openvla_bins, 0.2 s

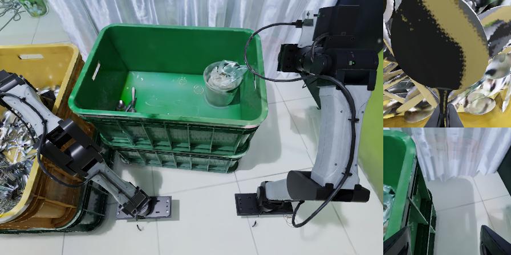R 282 -201 584, 5 -38 92, 100 3 -4, 59. L -477 -59 774, 2 11 99, -44 -89 11, 5. Camera 941, -2 -48 -87

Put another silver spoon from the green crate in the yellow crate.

128 128 128 128 128 128 156 129 132 136 123 131 128 0
